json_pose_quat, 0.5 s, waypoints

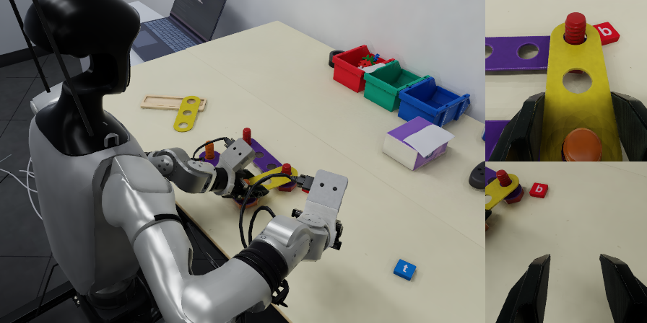R 273 -238 117, 71 40 -58, 47 -88 -4, 40. L 310 -25 35, 86 -11 -50, -13 -99 0, 51. Camera -188 -595 708, 49 61 -63, 78 -63 0
{"right": {"position": [0.273, -0.238, 0.117], "rotation": [0.129, -0.865, -0.205, -0.439], "gripper": 0.040}, "left": {"position": [0.310, -0.025, 0.035], "rotation": [0.031, 0.865, -0.058, 0.497], "gripper": 0.051}}

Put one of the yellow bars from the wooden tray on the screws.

{"right": {"gripper": 0.039}, "left": {"position": [0.309, -0.024, 0.019], "rotation": [0.030, 0.866, -0.058, 0.496], "gripper": 0.010}}
